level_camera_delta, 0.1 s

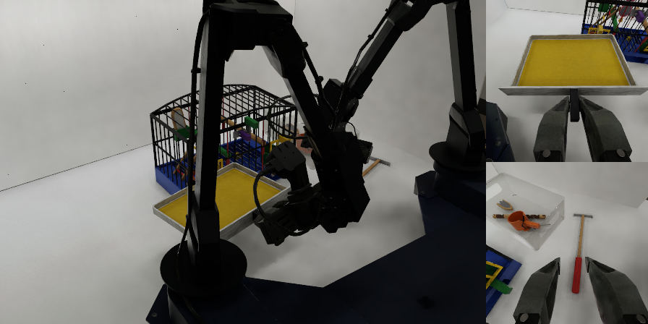R 231 563 1015, 39 60 70, 87 1 -49, 37. L 36 530 719, -57 57 60, 70 -4 71, 12. Camera 668, 0 50 87, 100 0 0

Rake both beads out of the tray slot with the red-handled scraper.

R486519470493512502501 L473489492498491503488
